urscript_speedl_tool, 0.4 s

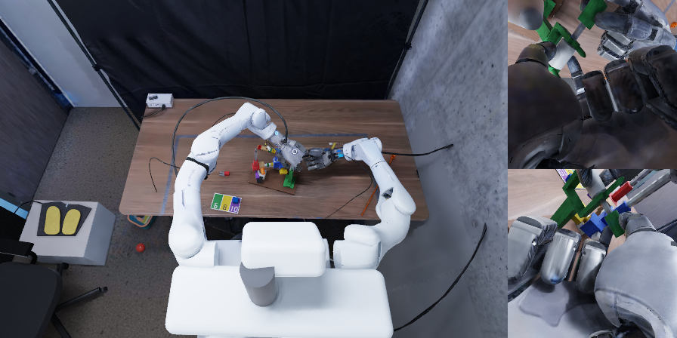R 165 1153 692, -96 -14 -23, 16 -99 -4, 14, tips -48 -154 236, -46 -175 236, -25 -147 137, -3 -149 133, 15 -155 126. L 145 1151 635, 14 96 23, 96 -7 -28, 17, tips -68 154 225, -69 180 226, -35 153 129, -16 156 127, 5 164 120. Camera 1321, -2 88 48, 100 2 0

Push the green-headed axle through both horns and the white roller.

speedl(in_tool([0.021, -0.001, 0.013, 0.00, 0.00, 0.00]), a=5) # right
rq_move(255) # right
set_thumb([0.000, 0.000, 0.000]) # right
set_index([0.000, 0.000, 0.000]) # right
set_middle([0.000, 0.000, 0.000]) # right
set_ring([0.000, 0.000, 0.000]) # right
set_little([0.000, 0.000, 0.000]) # right
speedl(in_tool([0.000, -0.001, 0.000, 0.00, 0.00, 0.00]), a=5) # left
rq_move(255) # left
set_thumb([0.000, 0.000, 0.000]) # left
set_index([0.000, 0.000, 0.000]) # left
set_middle([0.000, 0.000, 0.000]) # left
set_ring([0.000, 0.000, 0.000]) # left
set_little([0.000, 0.000, 0.000]) # left
